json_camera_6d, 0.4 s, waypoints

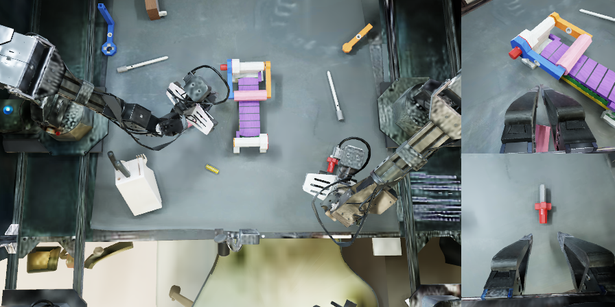R 258 62 981, 15 -28 95, 96 28 -7, 37. L -43 -155 1021, 60 -45 66, 69 71 -15, 0. Camera 1039, -1 -18 -98
{"right": {"position": [0.258, 0.062, 0.981], "rotation": [0.249, -0.916, -0.314, 0.956, 0.284, -0.069], "gripper": 0.037}, "left": {"position": [-0.043, -0.155, 1.021], "rotation": [0.402, -0.542, -0.738, 0.689, 0.710, -0.146], "gripper": 0.000}}

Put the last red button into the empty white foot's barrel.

{"right": {"position": [0.259, 0.059, 0.987], "rotation": [0.247, -0.910, -0.334, 0.956, 0.285, -0.070], "gripper": 0.037}, "left": {"position": [-0.044, -0.155, 1.021], "rotation": [0.403, -0.541, -0.738, 0.688, 0.711, -0.146], "gripper": 0.000}}
